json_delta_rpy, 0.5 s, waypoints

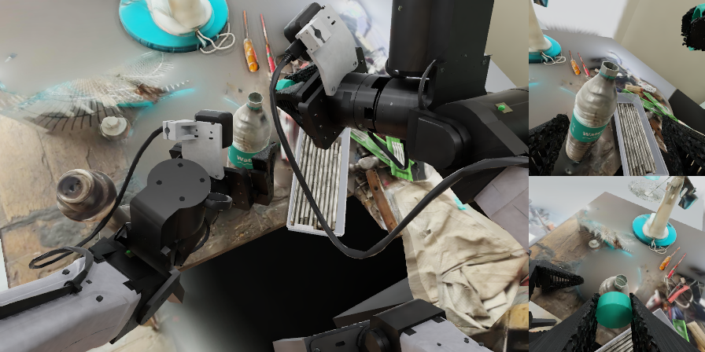R 327 -133 350, 68 45 -57, 62 -78 12, 30. L 308 -79 258, 73 -63 -25, -53 -76 38, 94. Camera 62 2 680, 41 -21 -89, -23 -96 12

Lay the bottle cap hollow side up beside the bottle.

{"right": {"position": {"x": -5.6, "y": 2.1, "z": 41.4}, "rotation": {"roll": 23.0, "pitch": -16.5, "yaw": -4.2}, "grip": 0.00}, "left": {"position": {"x": -8.3, "y": -3.8, "z": 84.2}, "rotation": {"roll": -19.0, "pitch": 13.8, "yaw": -12.7}}}
